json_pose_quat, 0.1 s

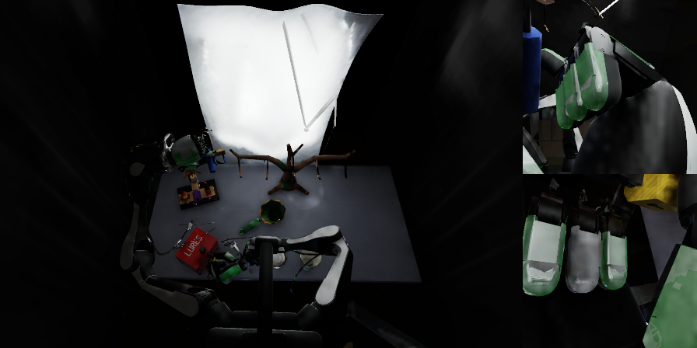R 221 225 58, 32 61 -72, 88 -47 -2, 34, tips 38 102 68, 42 42 74, 23 75 5, 37 73 -8, 46 76 -27. L 507 227 402, 19 -62 -76, 19 -73 65, 19, tips 22 -94 80, 22 -48 82, 17 -74 18, 35 -74 8, 51 -73 -3. Camera -157 2 1291, 56 2 -83, 4 -100 0
{"right": {"position": [0.221, 0.225, 0.058], "rotation": [0.197, -0.798, -0.474, -0.315], "gripper": 0.034, "thumb": [0.038, 0.102, 0.068], "index": [0.042, 0.042, 0.074], "middle": [0.023, 0.075, 0.005], "ring": [0.037, 0.073, -0.008], "little": [0.046, 0.076, -0.027]}, "left": {"position": [0.507, 0.227, 0.402], "rotation": [0.344, 0.929, 0.123, 0.059], "gripper": 0.019, "thumb": [0.022, -0.094, 0.080], "index": [0.022, -0.048, 0.082], "middle": [0.017, -0.074, 0.018], "ring": [0.035, -0.074, 0.008], "little": [0.051, -0.073, -0.003]}}

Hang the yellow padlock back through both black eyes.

{"right": {"position": [0.224, 0.224, 0.058], "rotation": [0.193, -0.799, -0.472, -0.317], "gripper": 0.000}, "left": {"gripper": 0.000, "index": [0.022, -0.047, 0.082]}}
